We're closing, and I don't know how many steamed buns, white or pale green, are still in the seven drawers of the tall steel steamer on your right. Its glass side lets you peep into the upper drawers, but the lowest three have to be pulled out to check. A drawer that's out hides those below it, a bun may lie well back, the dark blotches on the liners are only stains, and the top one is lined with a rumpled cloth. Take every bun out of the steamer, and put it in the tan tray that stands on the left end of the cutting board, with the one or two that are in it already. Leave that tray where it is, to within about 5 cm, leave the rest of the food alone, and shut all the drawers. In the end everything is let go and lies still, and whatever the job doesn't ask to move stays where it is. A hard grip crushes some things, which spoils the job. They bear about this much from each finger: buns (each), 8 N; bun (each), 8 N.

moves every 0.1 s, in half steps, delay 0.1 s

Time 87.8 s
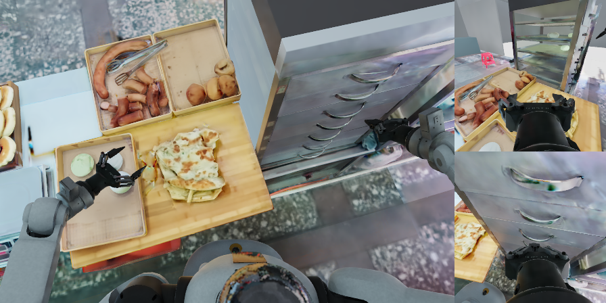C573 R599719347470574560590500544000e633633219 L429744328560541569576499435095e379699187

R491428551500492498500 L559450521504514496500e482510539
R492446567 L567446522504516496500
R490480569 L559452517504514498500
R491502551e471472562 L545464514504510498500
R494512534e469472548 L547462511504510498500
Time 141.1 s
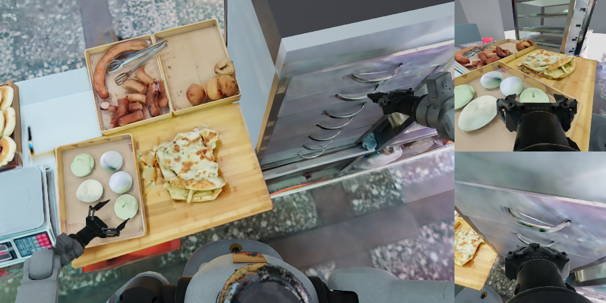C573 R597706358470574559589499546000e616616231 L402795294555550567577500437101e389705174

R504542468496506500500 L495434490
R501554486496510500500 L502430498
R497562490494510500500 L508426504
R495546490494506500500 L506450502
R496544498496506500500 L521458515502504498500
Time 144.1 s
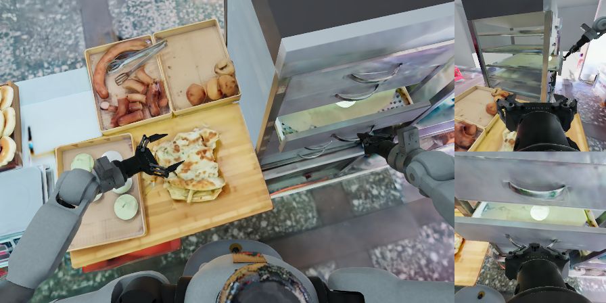C573 R601741342481576562595499532000e626624228 L463735332580534550553500415101e370696211

R517520415492502500500 L564468499500510500500
R517518415494502500500 L564468495502512500500
R517518413494502500500 L564468491502512500500
R517518413492502500500e475490445 L563468489502510500500
R515518415492502500500e475492449 L565468484502510500500
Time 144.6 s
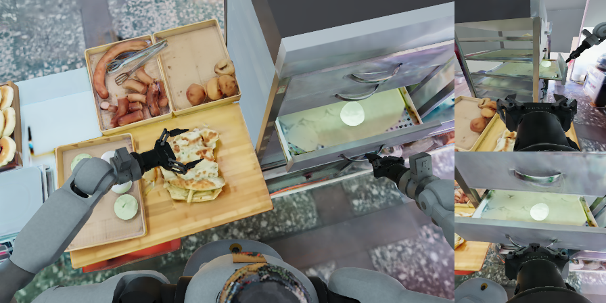C573 R606741325481576562595498531000e619620215 L479727331584533543545500411101e368692223

R516518417494502500500 L565470480500510500500
R517518415494502500500 L563470477500510500500
R517518415492502502500 L561472475500510502500
R517518415492502502500 L560474471500510502500
R517516415494502500500 L562472469502510500500
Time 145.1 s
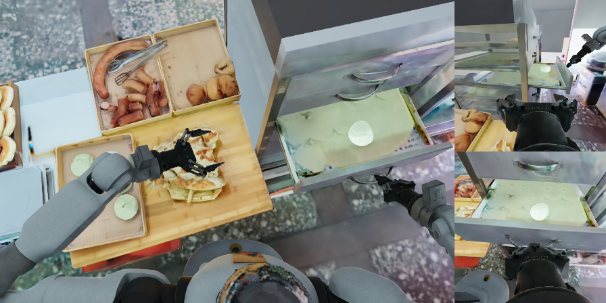C573 R610741308481577561595499532000e611617203 L495720326587533535538500407101e367687233

R514516421494502500500 L556476469500510500500
R507516446494502500500 L535484480500508502500
R506514456494502502500 L527486486
R506508458 L529486488500504500500
R506506460 L531486482500506500500
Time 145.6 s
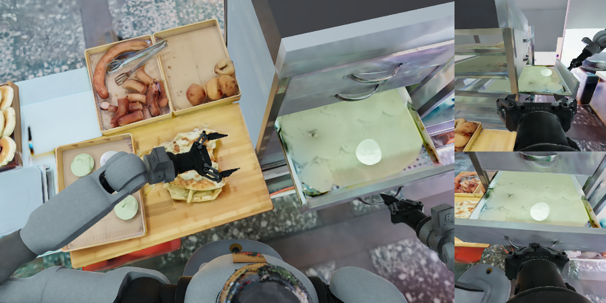C573 R613742295481577560595499531000e604615197 L506716321589534530532500405101e368683241

R506508466 L521488489
R504508472 L517490489502504500500
R503508476 L516494491
R503508478 L512494495
R501508480 L510492495
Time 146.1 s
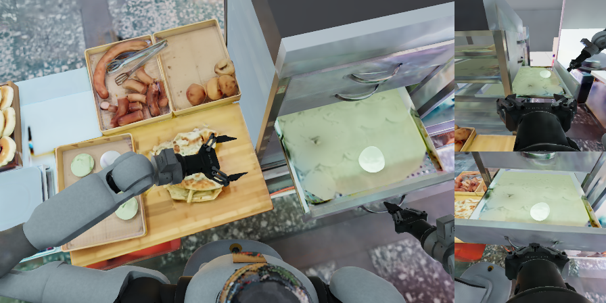C573 R615742289481577561595499531000e600615194 L511714318590534528529500404101e369680245

R501508480 L512492495500502500500
R501508480 L512492495
R501508480 L508494496
R501508484 L504496498
R499508488 Le502490504
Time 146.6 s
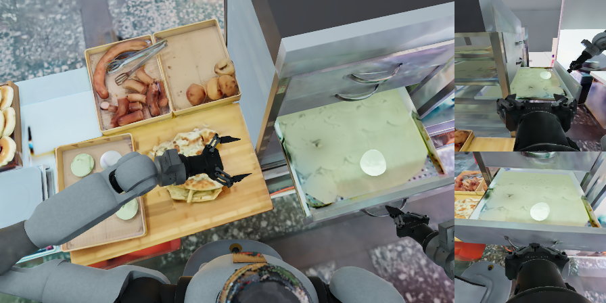C573 R615742287481577561595499531000e599614193 L514712317590534527528500404101e370679247

R499506490
R499506490
R500508492
R498508492
R500506492
R500506492
R499478486496500500540
R501448482496500500540
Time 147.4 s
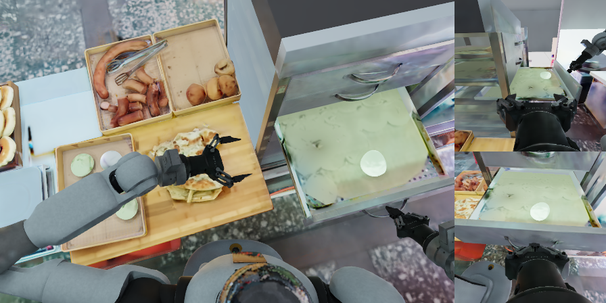C573 R615742286481578560595500531004e597614193 L514712317590534527528500404101e370678247

R507442488500500498540
R508438498500500496540 L520488499502500496500
R504432504500500498540 L538476500506498492500
R506426506500498498540e452508465 L546472494505498490500
R508448504500498498535e476516461 L532482492504500492500
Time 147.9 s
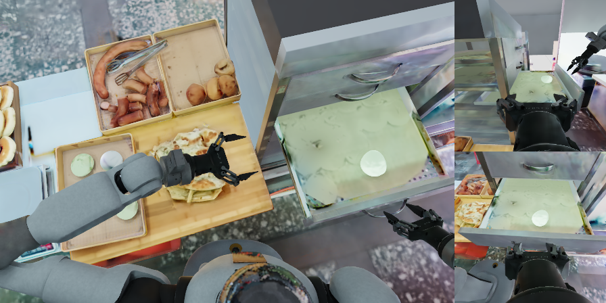C573 R615727283480579558595501531073e583610190 L519709318591529529530502405101e371675251

R510462534498492494522 L538492498506502496500
R505468556490484495510 L552492505510500497500
R505472560488480495500 L554494503510502497500
R507496562490484495500e568500542 L552500503510502497500
R506518566490486495500e581506548 L553506509512502501500
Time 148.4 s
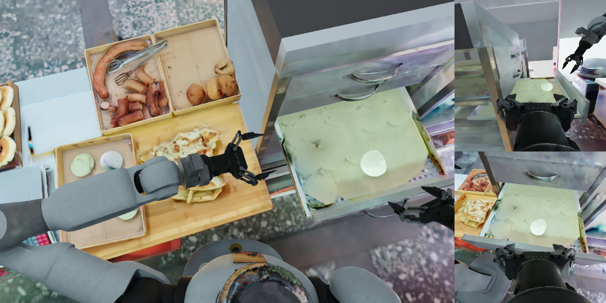C573 R616718293478583551592500540102e586610193 L531706318592523531530507405101e376670263

R499522564492484496500 L551508509512502501500
R502514540496490498500 L530504508506502500500
R502516530 L524508507504502502500
R500522528 L525506509506500502500
R497522524498498500500 L524506505506502502500
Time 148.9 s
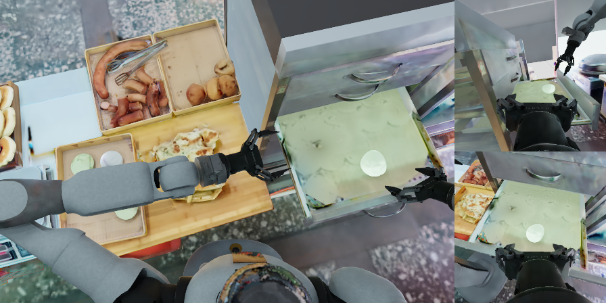C573 R617723305476586546588499547102e599610203 L540707320592522531528515405101e384666276

R497518520 L518504505
R499514518 L514504507504500502500
R499512514 L512504505
R501510512 L510502503504500500500
R499508512 L508502506
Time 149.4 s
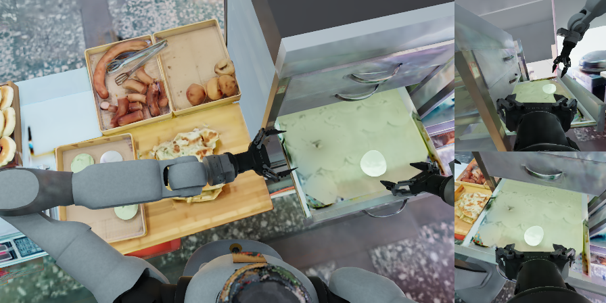C573 R616726309476586545588500548102e603611208 L545708321592522531527519406101e388664281

R499508512498498500500 L508504504
R499508510 L508502504502502502500
R501508510 L508502504
R500506506 L504500504
hold
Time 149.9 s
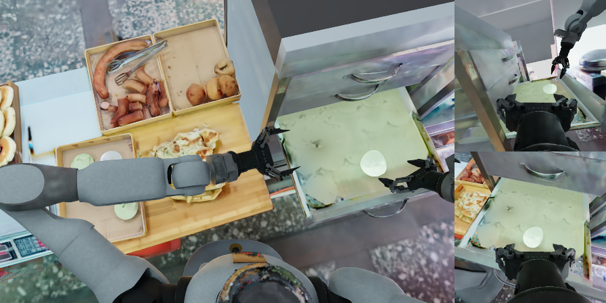C573 R616728311476586544587500549102e606611211 L547709322593522531527521406101e390664284

hold
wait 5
R493524514500500500486
R486548531500500500486
R483538519498500502490
R483536515
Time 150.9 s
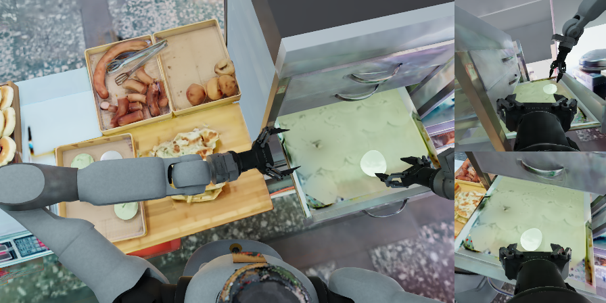C573 R615734315476586544588500548090e610613216 L547709322593522531527521406101e391664284

R487540519
R483542517
R488524509
R490518507e518512507
R490520509e520514507
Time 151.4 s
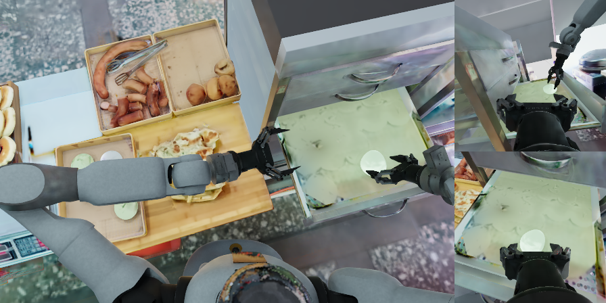C573 R613741319476587544588500548088e615615222 L547709322593522531527521406101e391664284

R490520509
R492518506
R494514504
R494512504
R496510504
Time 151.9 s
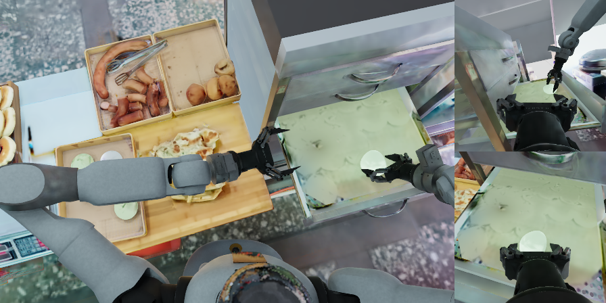C573 R611746321476587544588500548088e619618224 L547709322593522531527521406101e391664284

R494510504
R496510504
R496506504
hold
hold
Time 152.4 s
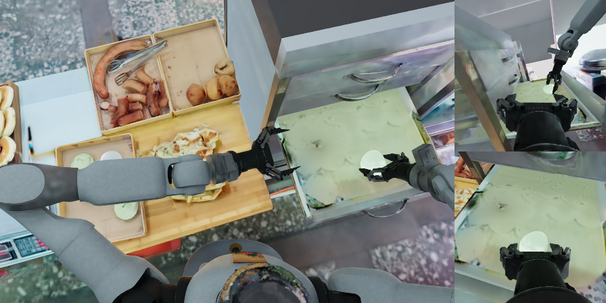C573 R611748322476587544588500548088e620619226 L547709322593522531527521406101e391664284

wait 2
R500500500500500500495
R500500500500500500495
R500500500500500500495
R500500500500500500495
R500500500500500500495
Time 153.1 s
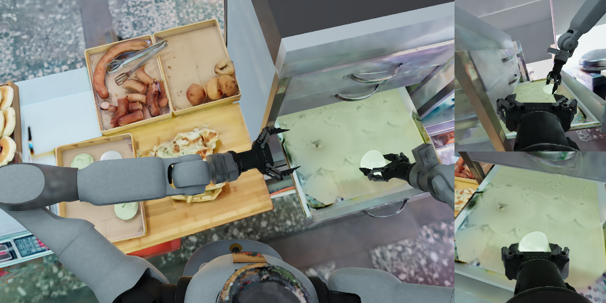C573 R610748322476587544588500548083e620619226 L547709322593522531527521406101e391664284

R500500500500500500495
R500500500500500500495
R500500500500500500495
R500500500500500500495
R500500500500500500495
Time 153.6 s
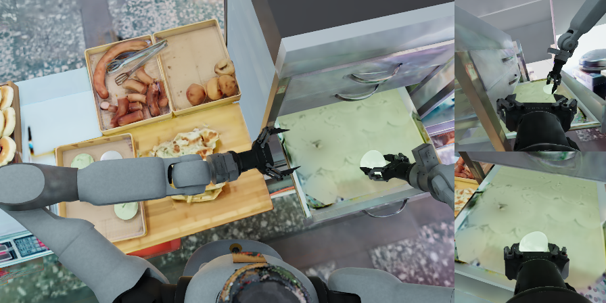C573 R610748322476587544588500548075e620619226 L547709322593522531527521406101e391664284

R500500500500500500495
R500500500500500500495
R500500500500500500495
R500500500500500500495
R500500500500500500495
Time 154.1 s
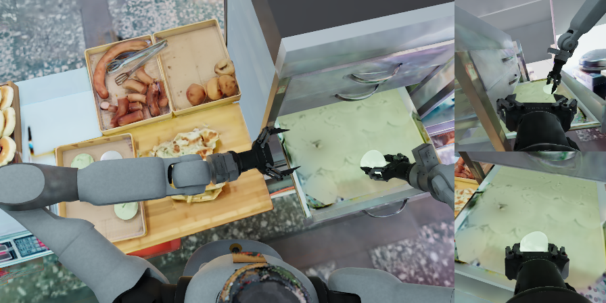C573 R610748322476587544588500548069e620619226 L547709322593522531527521406101e391664284

R500500500500500500509
hold
hold
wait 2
R498466498
R494430496
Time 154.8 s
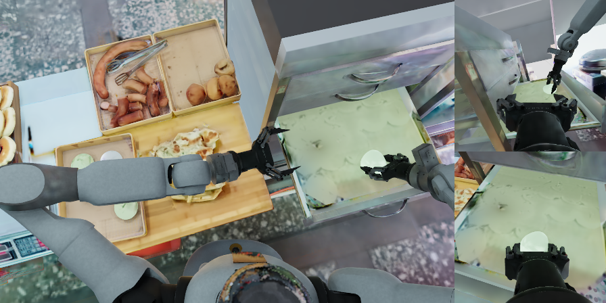C573 R610747322475587543588501548069e619618225 L547709322593522531527521406101e391664284

R478404503504500498500
R462400506506502500500
R444426509508502502500e467488448
R437454513508504502500e484498461
R436470509506504504500
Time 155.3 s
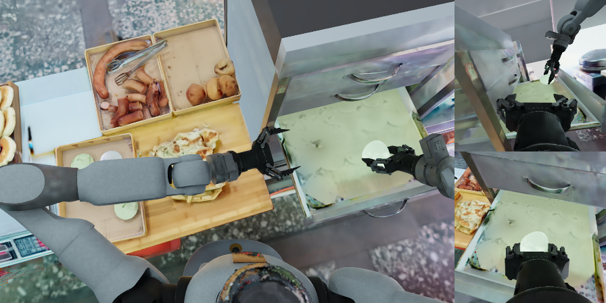C573 R602727324476585547589500545069e609613215 L547709322593522531527521406101e391664284

R435476512508504504500
R433480514510506503500
R432484510508504502500
R433486512506506502500
R433484514508506504500
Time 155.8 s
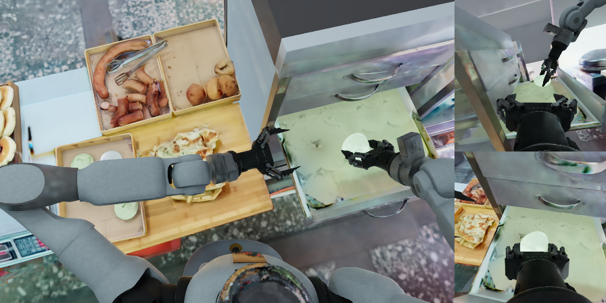C573 R586722328477580555592500539069e607612211 L547709322593522531527521406101e391664284

R438488509506504504500e500500498
R462494502e504502498
R466494504504500502500
R466492506506502502500
R466494502
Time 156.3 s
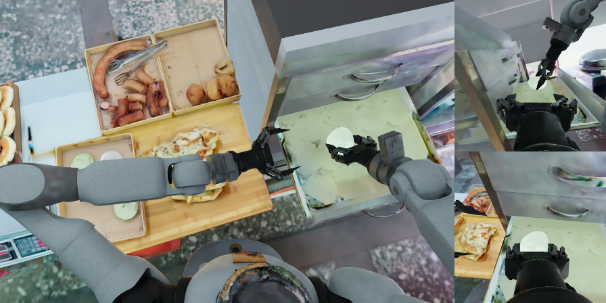C573 R574719331477576561594500535069e605611212 L547709322593522531527521406101e391664284

R474496501502502500500
R480496503
R482500501
R486498503502500500500
R486498501
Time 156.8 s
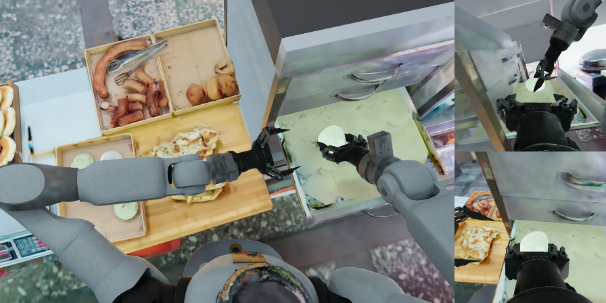C573 R570718332478575562594500533069e604610213 L547709322593522531527521406101e391664284

R486498501502500500500
R488498501
R490500501500502500500
R494500500
R496500498e506504498
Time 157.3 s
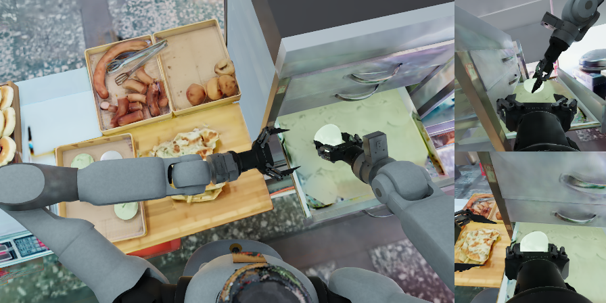C573 R567717332479574563595500532069e603610213 L547709322593522531527521406101e391664284

Re508504498
R496500498
hold
hold
L529506508500500500495
L555512519500500500495
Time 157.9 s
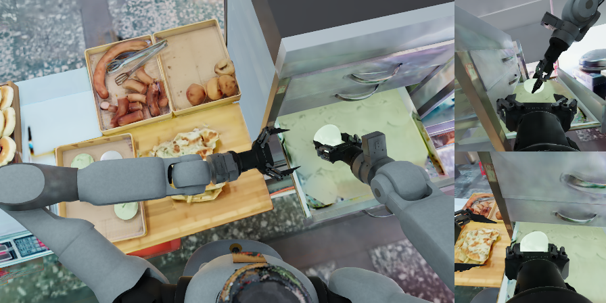C573 R567717332479575563595500532069e604610213 L548709322593522531527521406100e392664285

L555510519500500500495
L553510525
L557510525
L553510521
L529504516
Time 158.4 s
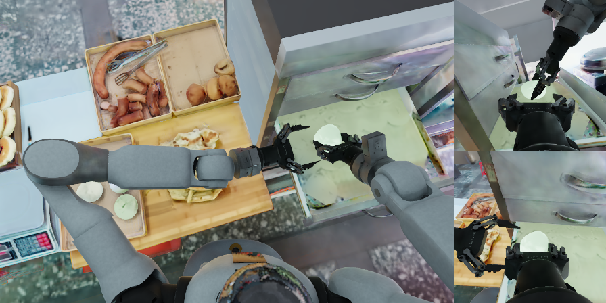C573 R567717332479575563595500532069e604610213 L562713327593522530526521406095e406663297

L523504513
L525504513
L527504509
L521502511
L519502509
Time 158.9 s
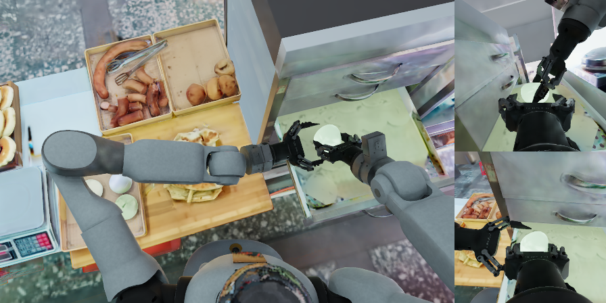C573 R567717332479575563595500532069e604610213 L569714329593522531526521406095e413664302

L514502507
L512502505
L512500505
L512500505
L510500505
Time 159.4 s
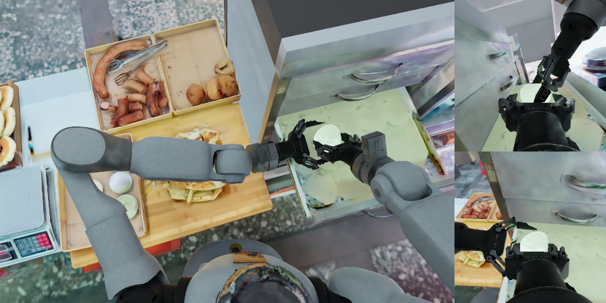C573 R567717332479575563595500532069e604610213 L572715331593522531526521406095e416665304

L506500504
hold
hold
hold
L500498502500498498495
L500500500500500498495
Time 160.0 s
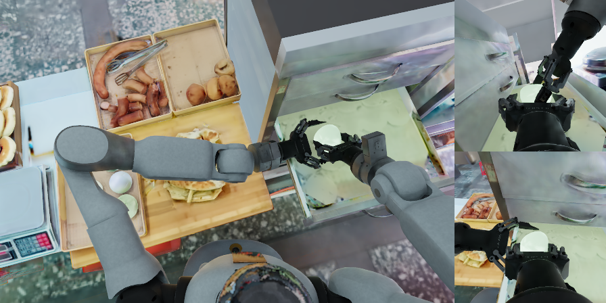C573 R567717332479575563595500532069e604610213 L573715331592522531527521406094e418665305

L500502498500500500495
L500500500500500500495
L500500500500500500495
L500502500500500500495
L500500500500500500495
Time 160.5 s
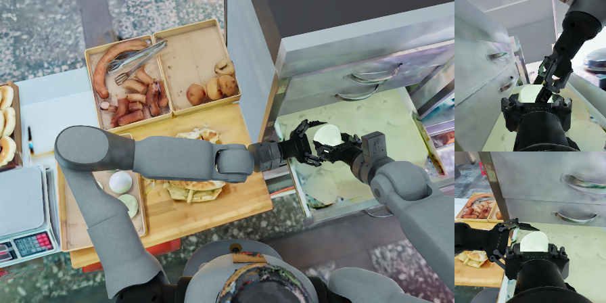C573 R567717332479575563595500532069e604610213 L574715331593521531527521406086e418665305

L500500500500500500495
L500500500500500500495
L500500500500500500495
L500500500500500500495
L500500500500500500495
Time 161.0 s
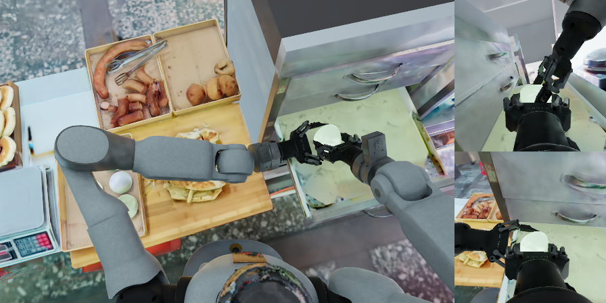C573 R567717332479574563595500532069e604610213 L574715331593521531527521406079e418665305

L500500500500500500495
L500500500500500500495
L500500500500500500495
L500500500500500500495
L500500500500500500495
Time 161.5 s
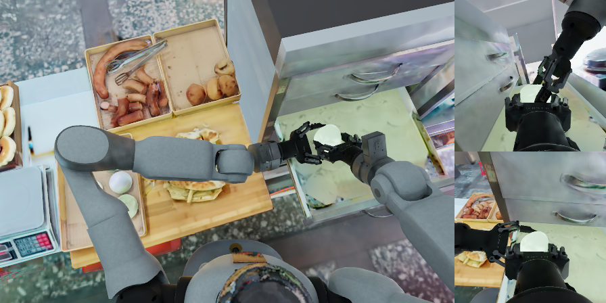C573 R567717332479574563595500532069e604610213 L574715331593521531527521406074e418665305

L500500500500500500509
hold
hold
hold
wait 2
R500500500500498500530
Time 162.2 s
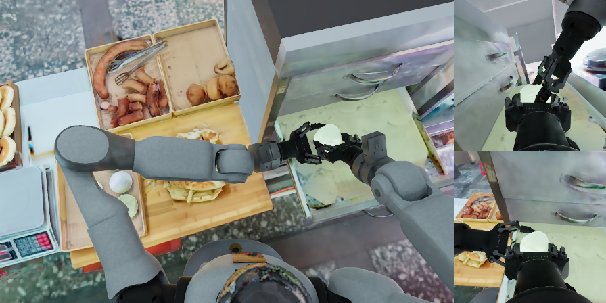C573 R567717332479574563595500532069e604610213 L574715331593521531527521406073e418665305

R500500500500498500530
R502500500500502500521
R504500502500502500506
hold
hold
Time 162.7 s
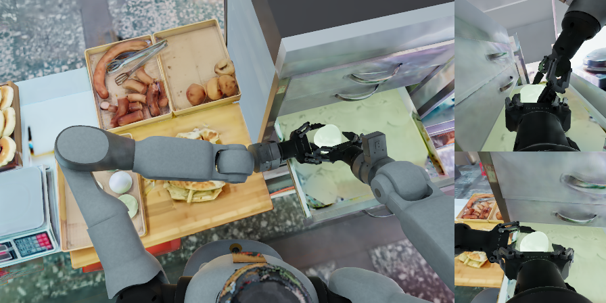C573 R567717332479574563595500532098e604610212 L574715331593521531527521406074e418665305

hold
R507480482
R512458463
R518434455
R519420451
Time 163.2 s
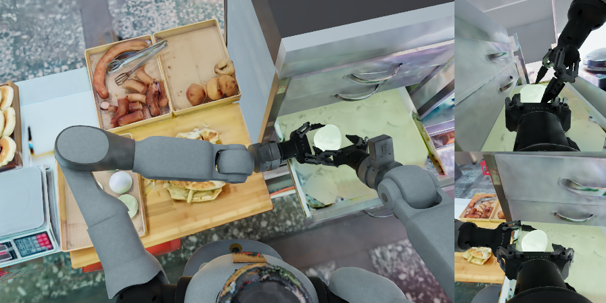C573 R568712327478575562594501533098e602612204 L574715331593521531527521406074e418665305

R515444475
R510476499
R504498500
hold
hold
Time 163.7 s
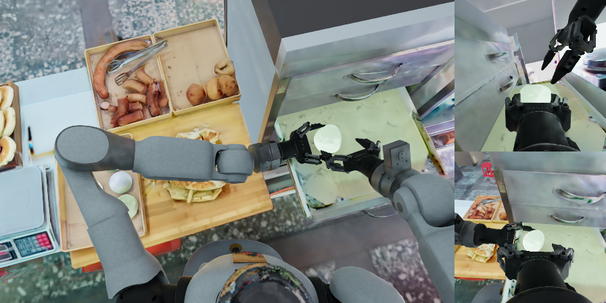C573 R570704322478574563595500533098e599615191 L574715331593521531527521406074e417665305

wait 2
R500500500500500500460 L471500492496498498500
R500500500500500500460 L443500483494498498500
R500500500500500500460 L434500474492500496500
R500500500500500500460e464482502 L438498467492500496500
R500500500500500500460e458480502 L434500470490500497500
